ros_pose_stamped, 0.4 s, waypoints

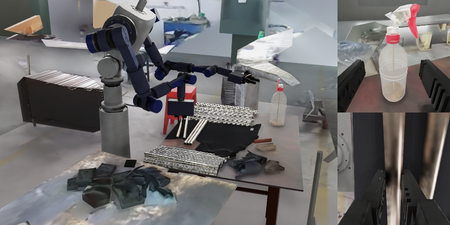R 339 72 23, -1 0 -100, 100 3 -1, 13. L 755 303 237, 89 -44 -13, -45 -89 -1, 49. Base. Camera 617 -1970 850, -16 93 -34, 99 17 0
right_pose: {position: {x: 0.3392, y: 0.0723, z: 0.0233}, orientation: {x: -0.695, y: -0.719, z: 0.002, w: 0.002}}
right_gripper: {position: 0.0129}
left_pose: {position: {x: 0.7552, y: 0.3026, z: 0.2367}, orientation: {x: 0.730, y: -0.176, z: 0.644, w: 0.148}}
left_gripper: {position: 0.0488}
base: {forward: 0.0000, left: 0.0000, turn_left: 0.000}

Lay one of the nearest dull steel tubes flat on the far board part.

right_pose: {position: {x: 0.3397, y: 0.0682, z: 0.0897}, orientation: {x: -0.695, y: -0.719, z: 0.001, w: 0.003}}
right_gripper: {position: 0.0000}
left_pose: {position: {x: 0.7553, y: 0.3023, z: 0.2369}, orientation: {x: 0.730, y: -0.176, z: 0.644, w: 0.148}}
left_gripper: {position: 0.0490}
